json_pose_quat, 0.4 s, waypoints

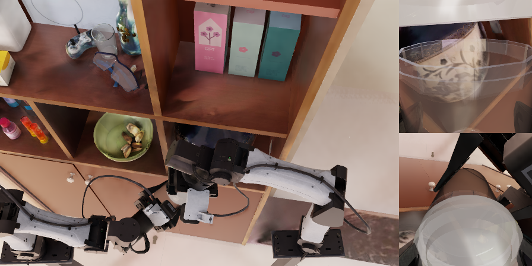R 90 -41 255, 7 39 -92, -4 92 39, 76. L 99 -8 179, 70 -69 -16, -69 -62 -37, 75. Camera -243 -73 1215, 45 -1 -89, -2 -100 0
{"right": {"position": [0.090, -0.041, 0.255], "rotation": [0.036, -0.012, 0.979, 0.199], "gripper": 0.076}, "left": {"position": [0.099, -0.008, 0.179], "rotation": [0.127, 0.636, -0.418, 0.636], "gripper": 0.075}}

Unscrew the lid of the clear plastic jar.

{"right": {"position": [0.090, -0.043, 0.253], "rotation": [0.036, -0.009, 0.980, 0.197], "gripper": 0.036}, "left": {"position": [0.098, -0.011, 0.185], "rotation": [0.143, 0.637, -0.412, 0.636], "gripper": 0.035}}
